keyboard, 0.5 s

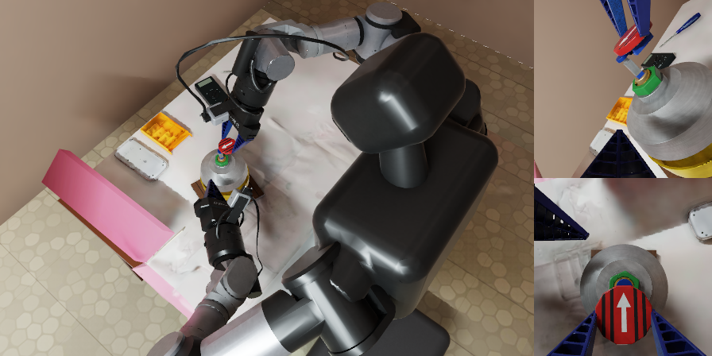R -106 921 640, -42 86 -28, -57 -1 82, 47. L -150 965 550, -21 9 97, 74 67 10, 0. Camera 1153, -1 86 50, 100 1 0

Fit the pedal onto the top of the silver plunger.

R> a6 s4 x45
